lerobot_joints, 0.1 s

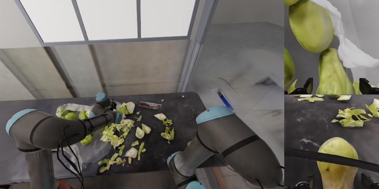R joints 14 -82 134 -107 -69 28, 283 -483 27, 23 60 -76, 93 -36 0, 87. L joints 66 -62 106 -148 -90 89, 645 169 47, 23 -9 -97, 89 -37 25, 87. Camera -44 -50 974, 70 -5 -71, -8 -100 -1
{"right_j1.pos": 14.0, "right_j2.pos": -81.8, "right_j3.pos": 133.9, "right_j4.pos": -107.4, "right_j5.pos": -68.5, "right_j6.pos": 28.4, "right_grip.pos": 99, "left_j1.pos": 66.1, "left_j2.pos": -61.9, "left_j3.pos": 105.7, "left_j4.pos": -147.9, "left_j5.pos": -89.7, "left_j6.pos": 88.9, "left_grip.pos": 100}

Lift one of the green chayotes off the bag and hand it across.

{"right_j1.pos": 14.1, "right_j2.pos": -84.3, "right_j3.pos": 132.8, "right_j4.pos": -103.9, "right_j5.pos": -68.5, "right_j6.pos": 28.4, "right_grip.pos": 100, "left_j1.pos": 66.1, "left_j2.pos": -61.8, "left_j3.pos": 105.6, "left_j4.pos": -147.5, "left_j5.pos": -89.9, "left_j6.pos": 88.9, "left_grip.pos": 53}
